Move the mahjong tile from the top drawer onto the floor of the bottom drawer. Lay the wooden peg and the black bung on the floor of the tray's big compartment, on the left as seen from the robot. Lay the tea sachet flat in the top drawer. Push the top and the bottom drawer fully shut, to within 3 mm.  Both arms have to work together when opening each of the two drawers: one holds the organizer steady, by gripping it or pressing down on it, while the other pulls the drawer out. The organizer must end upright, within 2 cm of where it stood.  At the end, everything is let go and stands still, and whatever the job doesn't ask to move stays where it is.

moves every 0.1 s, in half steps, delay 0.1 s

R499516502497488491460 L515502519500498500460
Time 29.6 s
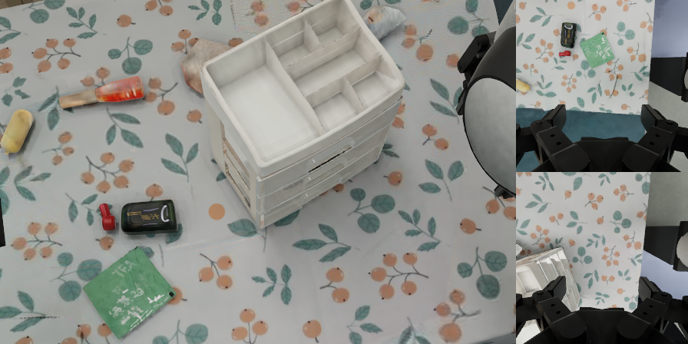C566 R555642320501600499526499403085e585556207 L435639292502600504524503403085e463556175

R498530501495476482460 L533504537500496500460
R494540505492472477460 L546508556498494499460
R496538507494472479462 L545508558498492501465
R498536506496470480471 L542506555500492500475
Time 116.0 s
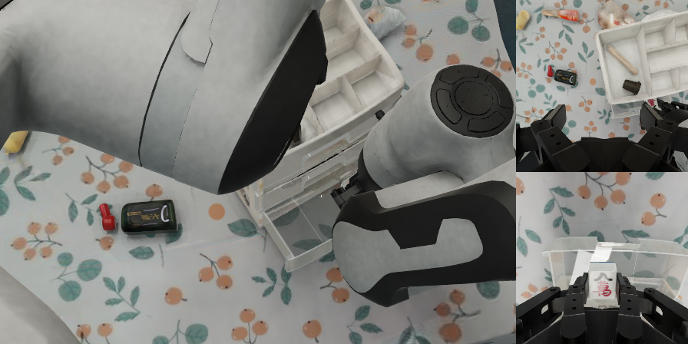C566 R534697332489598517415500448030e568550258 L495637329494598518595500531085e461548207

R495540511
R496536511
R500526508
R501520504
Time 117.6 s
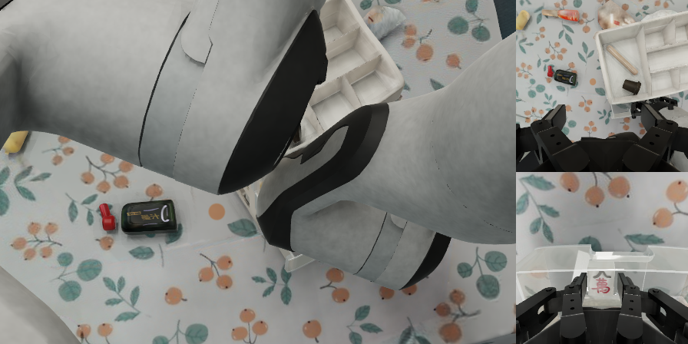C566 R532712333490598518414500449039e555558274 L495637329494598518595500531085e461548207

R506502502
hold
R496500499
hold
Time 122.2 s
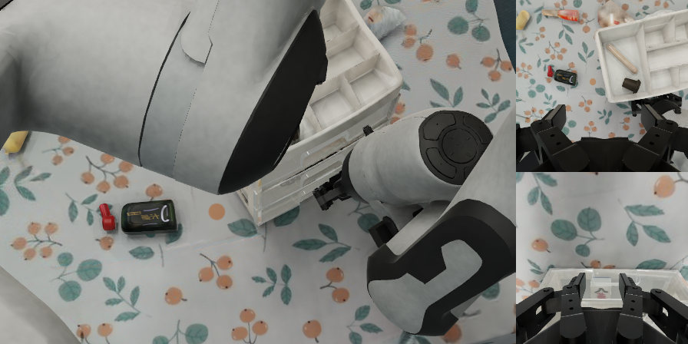C566 R529705337483595528414500449040e562556274 L495637329494598518595500531085e461548207

R531446461483500488540
R522450456482498490540e489468379
R518446447480498492532e484472368
R513452452483498495524e492478389
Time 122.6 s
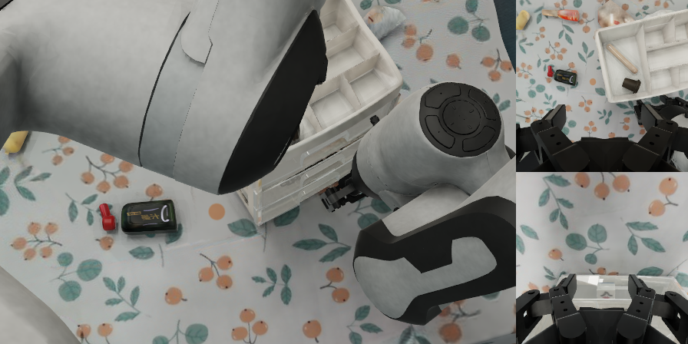C566 R534699334490597521414502450066e568551262 L495637329494598518595500531085e461548207

R506472466490498499515e494488429
R500496487498498501506
R502508501
hold
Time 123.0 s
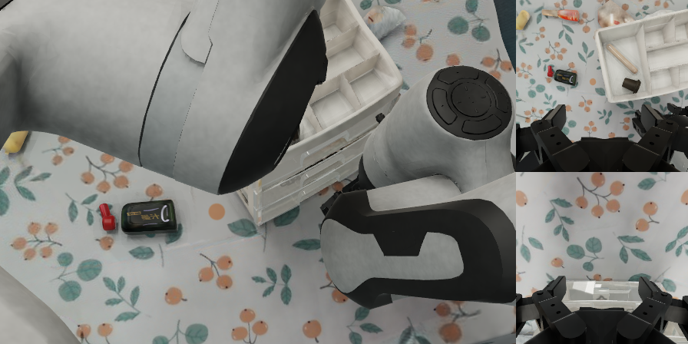C566 R535694329491598515414500449085e567549250 L495637329494598518595500531085e461548207

hold
hold
hold
hold
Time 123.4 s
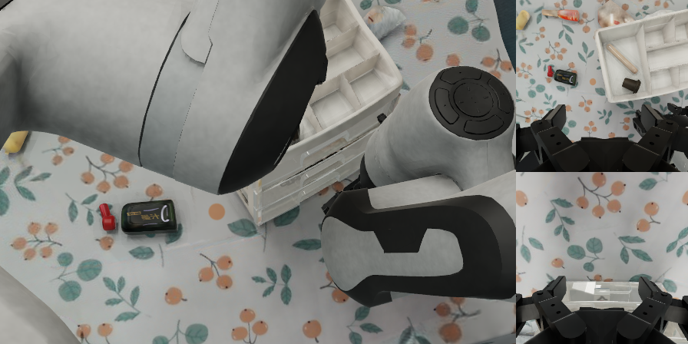C566 R535694329491598515414500449085e567549250 L495637329494598518595500531085e461548207

hold
hold
hold
hold
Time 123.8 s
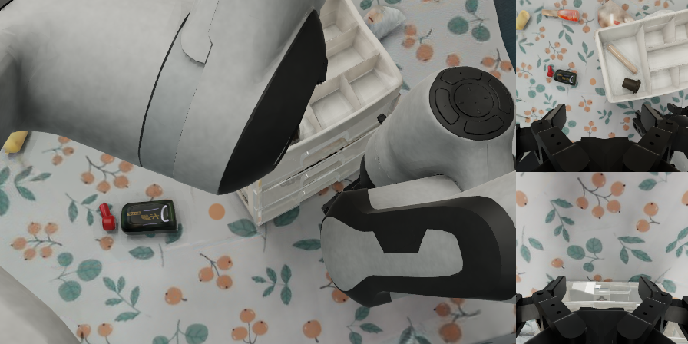C566 R535694329491598515414500449085e567549250 L495637329494598518595500531085e461548207

hold
hold
hold
hold
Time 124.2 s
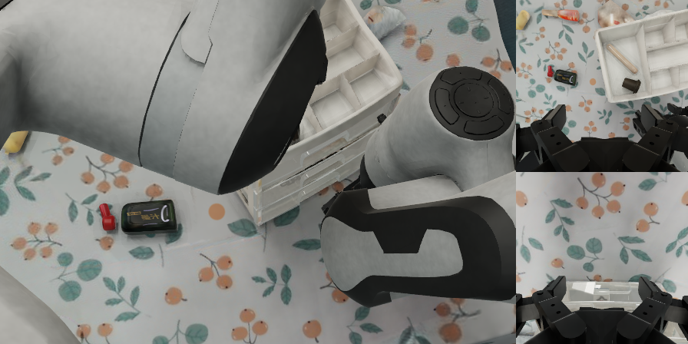C566 R535694329491598515414500449085e567549250 L495637329494598518595500531085e461548207

hold
hold
hold
hold
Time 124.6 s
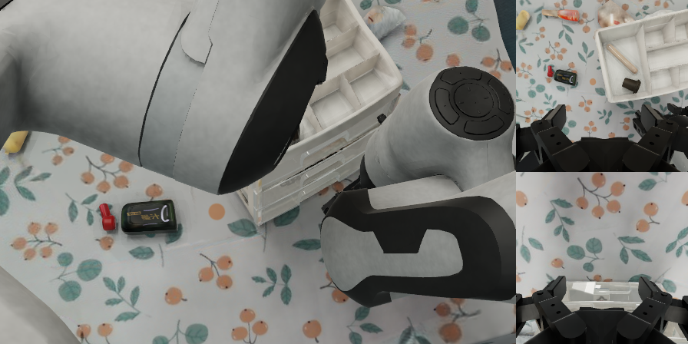C566 R535694329491598515414500449085e567549250 L495637329494598518595500531085e461548207

done
